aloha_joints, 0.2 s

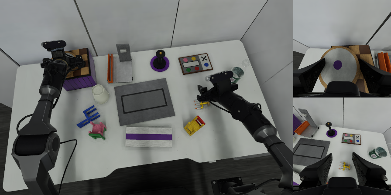R joints 2 85 -49 27 14 -34, 399 -263 176, 72 15 -68, 22 -98 1, 58. L joints -5 129 -110 22 35 -19, 604 310 139, 67 16 -73, 9 -99 -14, 100. Camera 109 12 860, 36 -4 -93, -12 -99 0
[-0.081, 2.246, -1.920, 0.383, 0.608, -0.332, 1.00, 0.039, 1.488, -0.861, 0.473, 0.241, -0.600, 0.58]

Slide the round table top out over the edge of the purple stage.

[-0.055, 2.229, -1.898, 0.353, 0.606, -0.287, 1.00, 0.039, 1.488, -0.861, 0.473, 0.241, -0.600, 0.59]
